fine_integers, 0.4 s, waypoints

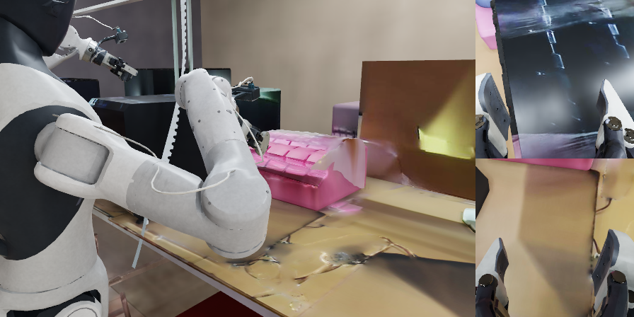R 452 -212 252, 80 19 -57, 21 -98 -4, 83. L 460 373 423, 79 -36 -49, -34 -93 14, 84. Camera -253 -881 451, 68 69 -24, 71 -70 -1
45171,-21170,25228,-26641,-2509,-13774,8292,45990,37301,42255,24654,-3307,13944,8359

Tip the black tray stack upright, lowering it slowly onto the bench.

44931,-14063,19689,-25283,-3061,-12558,1014,46913,42944,40498,20983,-2309,14080,1097
